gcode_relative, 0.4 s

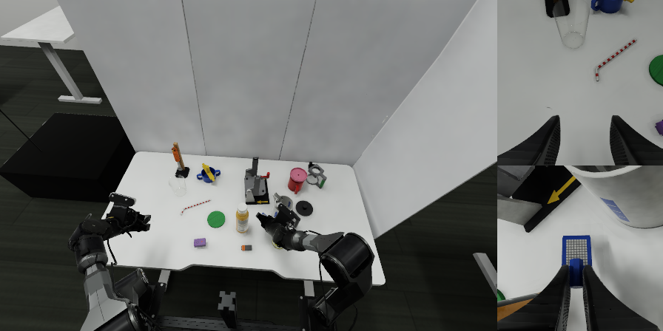R 305 -114 73, 64 23 -74, -31 -80 -51, 9. L 206 329 217, 63 -14 -77, -19 -98 2, 37. Camera -116 -43 938, 63 3 -77, 8 -100 3

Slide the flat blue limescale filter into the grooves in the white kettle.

T1 G91 G1 X19.2 Y-9.4 Z28.1 A20.4 B18.0 C-19.3 S0.0
T2 G91 G1 X0.0 Y0.0 Z0.0 A0.0 B0.0 C0.0 S37.5
